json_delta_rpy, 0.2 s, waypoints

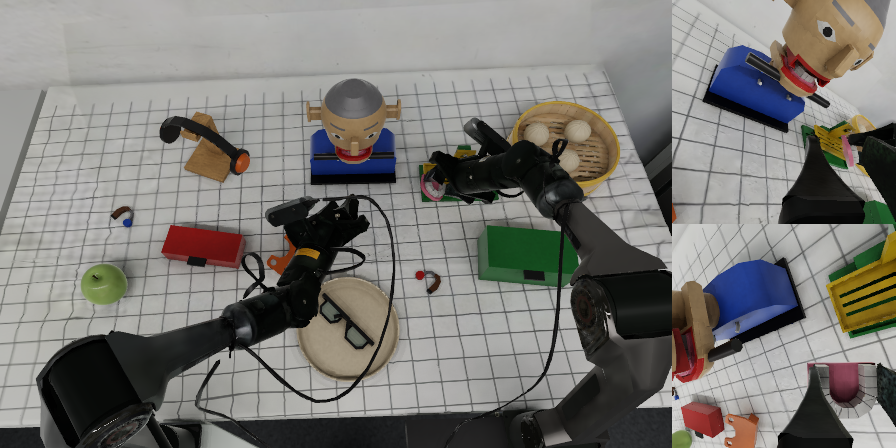R 444 -190 118, 39 40 -83, -33 -78 -54, 43. L 366 -1 186, 87 -36 -34, -9 -80 60, 35. Camera 4 3 857, 44 1 -90, -3 -100 -3

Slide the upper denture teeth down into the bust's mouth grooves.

{"right": {"position": {"x": -7.9, "y": 29.5, "z": 12.5}, "rotation": {"roll": 6.6, "pitch": 3.0, "yaw": -3.9}, "grip": 0.37}, "left": {"position": {"x": -18.8, "y": -8.3, "z": -4.4}, "rotation": {"roll": 3.2, "pitch": -5.9, "yaw": 3.2}, "grip": 0.36}}
